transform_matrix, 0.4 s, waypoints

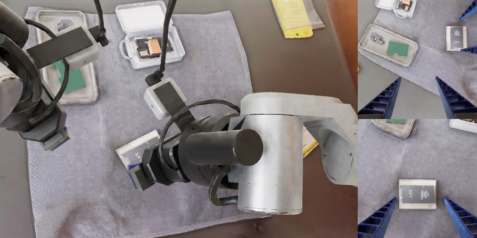R 335 -37 31, 35 15 -92, 42 -91 1, 91. L 397 123 85, 22 -45 -87, -89 -45 0, 70. Camera 141 201 711, 32 -37 -87, -17 -93 33
right matrix: 0.836 0.423 0.349 0.335 0.395 -0.906 0.153 -0.037 0.381 0.010 -0.925 0.031; gripper: 0.091
left matrix: 0.390 -0.893 0.225 0.397 -0.773 -0.450 -0.448 0.123 0.501 0.001 -0.865 0.085; gripper: 0.070

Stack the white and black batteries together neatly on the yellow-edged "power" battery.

right matrix: 0.848 0.403 0.344 0.334 0.374 -0.915 0.150 -0.032 0.375 0.001 -0.927 0.014; gripper: 0.050
left matrix: 0.384 -0.895 0.228 0.397 -0.774 -0.447 -0.449 0.124 0.503 -0.004 -0.864 0.084
